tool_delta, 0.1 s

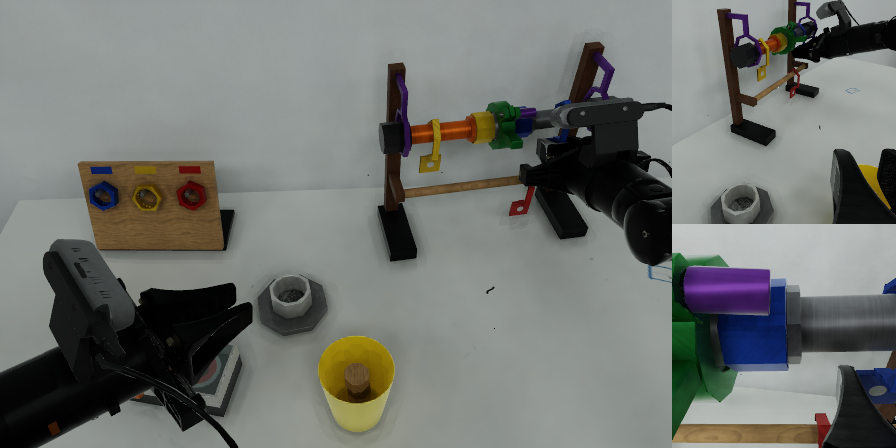R 257 446 563, -13 30 94, 99 0 13, 25. L -103 377 278, 77 17 61, 62 0 -78, 19. Camera 579, -3 71 70, 100 4 0

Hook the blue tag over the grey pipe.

R500500500500500500490 L500500500500500500501
